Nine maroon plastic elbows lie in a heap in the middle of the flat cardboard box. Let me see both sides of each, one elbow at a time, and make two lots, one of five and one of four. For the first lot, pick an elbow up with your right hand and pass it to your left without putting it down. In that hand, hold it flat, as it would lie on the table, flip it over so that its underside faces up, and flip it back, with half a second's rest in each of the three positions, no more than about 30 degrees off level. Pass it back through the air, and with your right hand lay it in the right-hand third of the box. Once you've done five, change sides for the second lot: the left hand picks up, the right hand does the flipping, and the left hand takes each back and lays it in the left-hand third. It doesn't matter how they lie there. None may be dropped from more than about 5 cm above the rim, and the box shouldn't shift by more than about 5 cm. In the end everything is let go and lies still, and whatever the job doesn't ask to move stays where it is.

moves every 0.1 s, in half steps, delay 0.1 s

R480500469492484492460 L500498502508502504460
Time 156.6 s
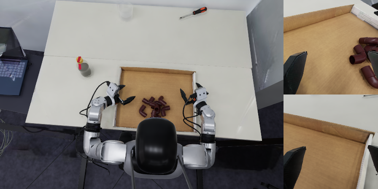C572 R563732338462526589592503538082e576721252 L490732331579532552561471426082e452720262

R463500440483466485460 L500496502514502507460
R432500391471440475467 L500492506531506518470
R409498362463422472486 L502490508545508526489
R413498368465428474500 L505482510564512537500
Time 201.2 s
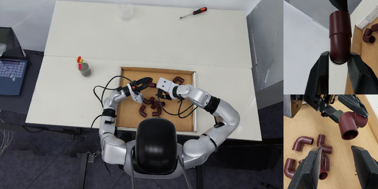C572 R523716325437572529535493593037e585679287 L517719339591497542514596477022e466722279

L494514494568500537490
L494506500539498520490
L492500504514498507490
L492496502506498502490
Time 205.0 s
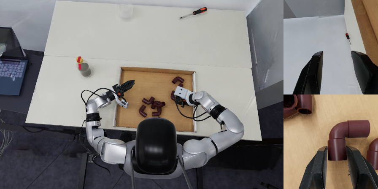C572 R551747323448583519537501593022e590687278 L494721338583500556492599513037e455719272

R504520500500498500515 L482502507500492504500
R504510500500500500515 L490504505
R504504498500500500511 L492502502
R502504496 L494502502
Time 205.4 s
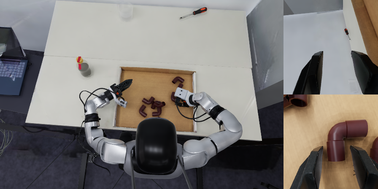C572 R551749323448583519536501593035e590688278 L493721339581501558490599513037e454719271

R500504496 L494502500
R502502496 L494502500
L496502500
hold
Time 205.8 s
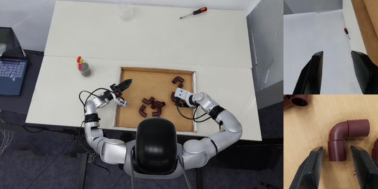C572 R551749323448583519536501593035e590688278 L492721339581501558490599513037e454719271

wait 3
R504484498
R506466496
R485436479500506502500
R458414464502510506500
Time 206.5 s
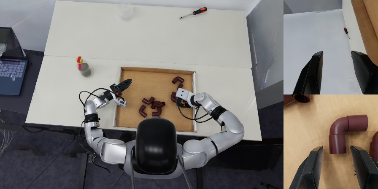C572 R552746322449584519537501593035e591686277 L492721339581501559490599512037e454719271

R411426438505514510500
R384448424505520512500
R365478411503520512500
R365496405501522512500
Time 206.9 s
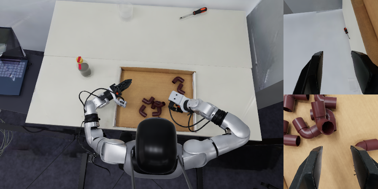C572 R538735313447580529547499588035e592683275 L492721339581501559490599512037e454719271

R386516416501520510500
R408526427500520506500
R450524457500514502500
R477514477500508500500e474542505
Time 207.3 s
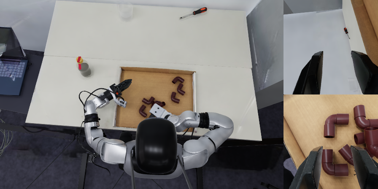C572 R517736300445576536556501583035e585695283 L492721339581501559490599512037e454719271

R502508494e494518496
R496502492
hold
R498500494
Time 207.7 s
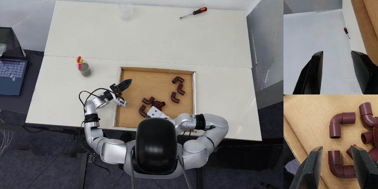C572 R516738299447576538559501581035e582699283 L492721339581501559490599512037e454719271

R496500494
R496500494
R498500496
hold
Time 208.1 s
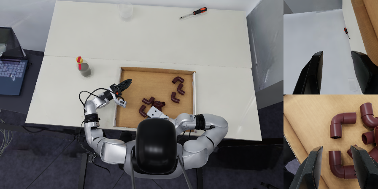C572 R516738298447576538559501581035e582700283 L492721339581501559490599512037e454719271

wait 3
R496508502
R492514506502502504500
R487530517502504504500
R481538525504504506500
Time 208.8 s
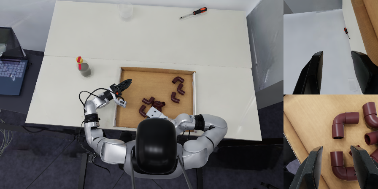C572 R515739298446575537558502581035e581701283 L492721339581501559490599512037e454719271

R475544529504504504500
R473544529
R475540525
R481534523
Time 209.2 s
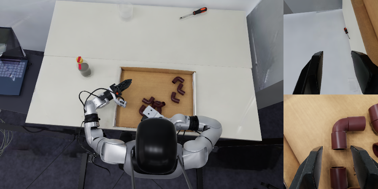C572 R510746302444573539560503580035e578706282 L492721339581501559490599512037e454719271

R491522514502500498475
R494512508502500498475
R498504504502500500485
R500502504500500500489 L502500500
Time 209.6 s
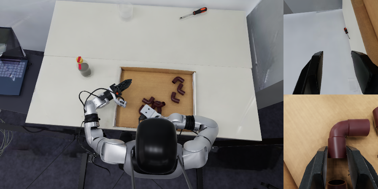C572 R508750304445574539560502580022e575708283 L492721339581501559490599512037e454719271

R502498504500500498489 L514500493500506498500
R502492504502500498489 L525500487498510498500
R514448535506488498490 L541500478496516496500
R524402569510476499490 L553496471496522496500
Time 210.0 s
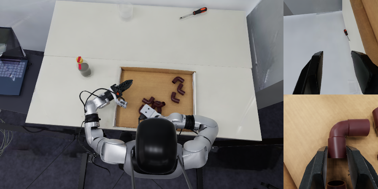C572 R508749305445574539559502581022e576706284 L494721338583501556490599512037e454719271

R535370604514464501490 L553498469494522496500
R534364612512456503490 L553498471496522496500
R533400598512468501490 L541496480498516496500
R526436575510480501490 L527498487498510498500
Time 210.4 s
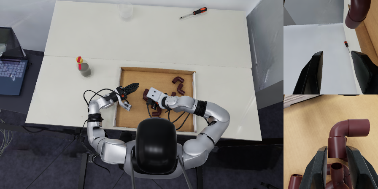C572 R515727324437571531539494592022e580688290 L503721333589501546494599510037e456720272

R510472536504490502490 L516498491498506498500
R505482526506498502490 L510496495
R501488512 L508498496
R499488512 L506500498
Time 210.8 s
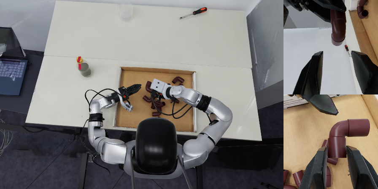C572 R517725327435571528534494594022e580684290 L504721333590501544494599509037e456720272

R499488510 L506498500
R499488510 L506500500
R498490508
R498492508
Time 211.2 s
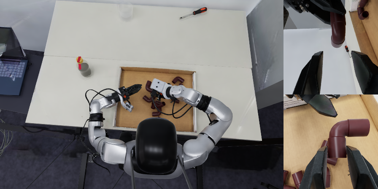C572 R517724328435570529534493594022e580684290 L504721332590501544495599509037e456720272

R500494506
R500496502
hold
hold
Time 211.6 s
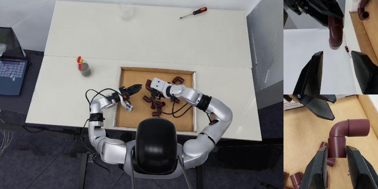C572 R517724329435570530535493593022e580684291 L505721332590501544495599509037e457720272

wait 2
L504500504
L510498507502502498500
L521498515502504494500
L529500521500504494500
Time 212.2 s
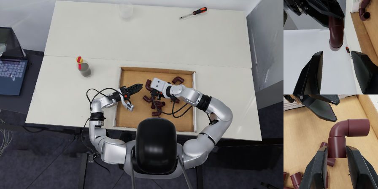C572 R517723329435570530535492594022e580684290 L506720333591499543496599510037e458720274

L535504522
L537504520
L533504518
L529504517
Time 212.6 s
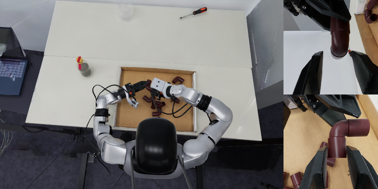C572 R517723329435570530535492594022e580684290 L512720337591497541499599510037e461720278

L516504509500498502473
L508504506500500500473
L502502502500500500484
L500504502500500502490
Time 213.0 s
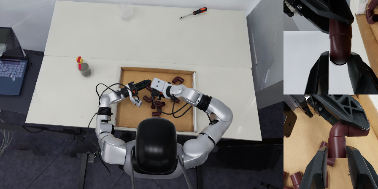C572 R517723329435570530535492593022e580684290 L515720338591497541499599510022e463720279

R500498500500500500517 L500502502500498502490
R500498500500500500517 L500502502500498502490
R508486496500500498513
R518478491
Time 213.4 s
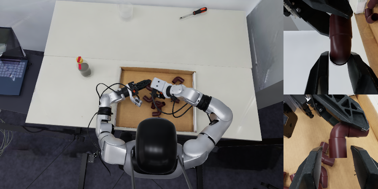C572 R517723329435570530535492593037e581683290 L515720338591498542498599510022e463720279

R525468487498502494500
R525464483498502494500
R521470485498500494500
R517482487
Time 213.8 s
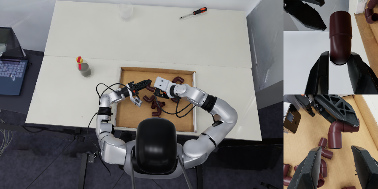C572 R521717327438572531535490593038e583679289 L515720338591498542498599510022e463720279

R508494492
R504498496
L500500500482502491490
L500500500463502482490
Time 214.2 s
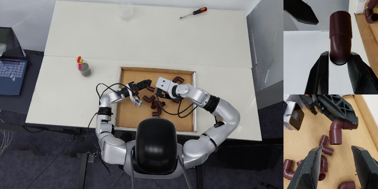C572 R522715326438572530535491593038e584678287 L515720338591498542498600509022e463720279

L498498500424504462490
L498492500395504447490
L496488498358504429490
L498492498334506420490
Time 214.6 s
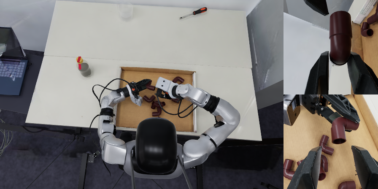C572 R522715326438572530535491593038e584678287 L515721339590499543518591463022e465722278

L506488494317510409490
L512494491309514406490
L511498489309514408490
L507502490311514413490
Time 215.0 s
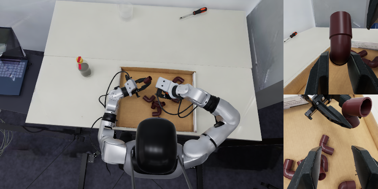C572 R522715326438573530535491593038e584678287 L514720340590497544543494410022e466724274

L507500488334512422490
L505500486352512431490
L501502488393510449490
L499498490424508464490
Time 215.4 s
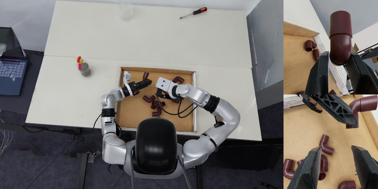C572 R522715326438573530535491593038e584678287 L515721339590498543516409461022e470723279

L498500494461504482490
L498498496484504491490
L500500500
hold
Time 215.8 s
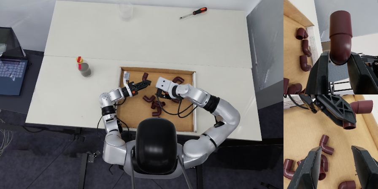C572 R522715326438573530535491593038e584678287 L515721338591497541504401485022e473722282

L504496500
hold
hold
hold
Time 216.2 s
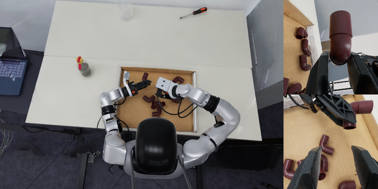C572 R522715326438573530535491593038e584678287 L515721338591497541504401485022e473722282

L502500500506500504490
L500500500510498505490
L500500502541496520490
L498504500570496532490e463504474
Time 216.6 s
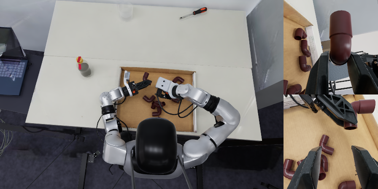C572 R522715326438573530535491593038e584678287 L515720338591496540505402479022e472722281

L500506500613494554490e454506464
L510502497641496565490
L510496495672498577490
L508494496687496587490
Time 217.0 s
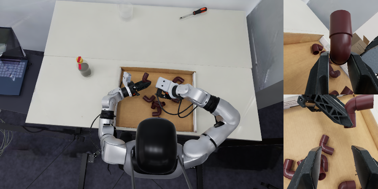C572 R522715326438573530535491593038e584678287 L514721339591497542533440427022e465723276

L504494496697494592490
L504498494699494594490
L505506488685496589490
L507508484673500585490
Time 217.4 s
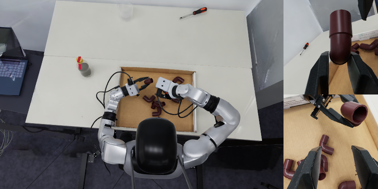C572 R522715326438573530535491593038e584678287 L514719341589496544538558428022e465723275

L505514482638502571490
L501520484611500560490
L496516492568498539490
L496510498539498524490
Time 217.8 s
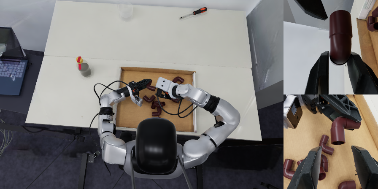C572 R522715326438573530535491593038e584678287 L516719339591496541505600498022e465721280

L494504500514498509490
L494504502506498504490
L494502502
L494502502
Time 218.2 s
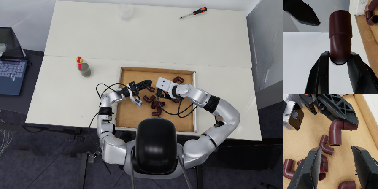C572 R522715326438573530535491593038e584678287 L516720338592497540498599510022e464721279

L494502504
L494502502
L494502502
L496500502
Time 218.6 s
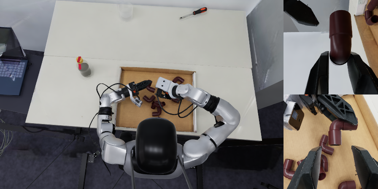C572 R522715326438573530535491593038e584678287 L516720338591498540498599510022e464721279

hold
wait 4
R496506502498502502500
R494510504
R486522505498500504500
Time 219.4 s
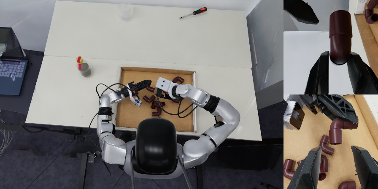C572 R522715326438572530535492593038e584678288 L515720338591498541498599510022e464721279

R482530509500502504500
R479534513
R477532517
R479528515
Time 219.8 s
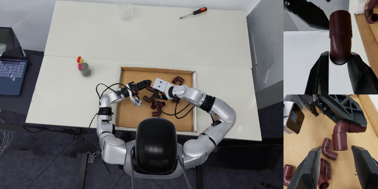C572 R518720326436571529535494593038e582681289 L515720338591498541498599510022e464721279

R483524515
R490516508500500500472
R498508506500500500472
R500504502500500500483
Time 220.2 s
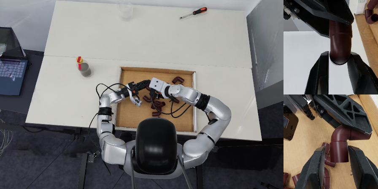C572 R516724329436571530536493593025e579684292 L515720338591498541498599510022e464721279

R500504500500500500489
R500504500500500500489 L498498500500500498518
R500504500500500500489 L496498498500500498518
R520510491498504496490 L470500492500498500513
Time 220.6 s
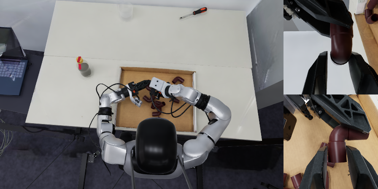C572 R516724329436571530536493593022e580684291 L515720338591497541498599510031e464721279

R539516482496506494490 L445502485500496502500
R582530460487512487490 L425498486502490502500
R609540446483514483490 L421494488504488502500
R629548431479516479490 L432494499504484502500
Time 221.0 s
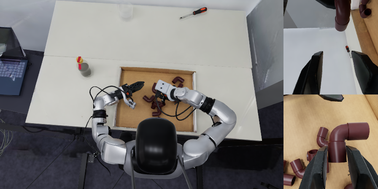C572 R527728325443576531542495591022e585683286 L506722336589499545496599510038e459720276

R630552425479514479490 L444492511506484504500
R627560431481514479490 L455492518506482502500
R613564438483512481490 L457496518504482504500
R576562458487508489490 L465502514502484506500
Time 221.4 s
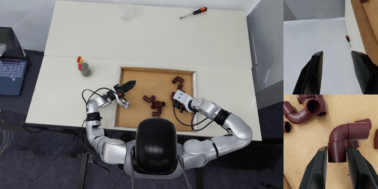C572 R551738314458587526552500585022e594678272 L497721338585499553493599512038e455719273

R549554477494506492490 L473500511502488506500
R522544491 L482500507500494504500
R510538495e502526498 L488502505
R504524498500500500515e502522498 L492502502
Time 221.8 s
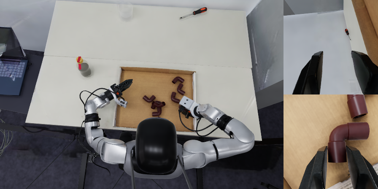C572 R559747309462589523554502584022e595679268 L493721339582500558491599513038e454719272

R504508504502500498515 L494502502
R506502500500500498511 L496500500
R502502498 L496500500
hold
